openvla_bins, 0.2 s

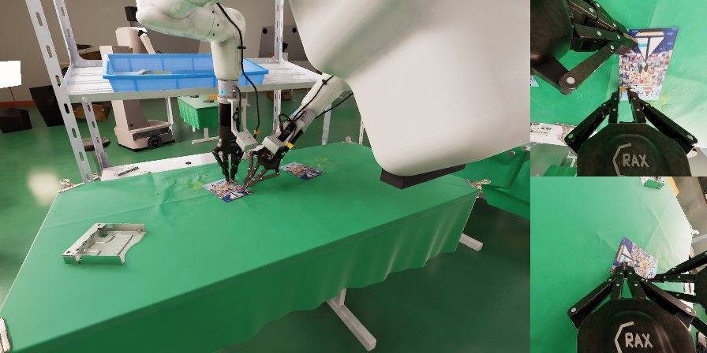R -63 35 828, -64 77 -1, -76 -63 17, 0. L -117 2 898, -5 89 46, -76 27 -59, 17. Camera 381, 0 -92 -40

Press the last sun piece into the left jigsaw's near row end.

128 128 128 128 128 128 0 128 128 128 128 128 128 31
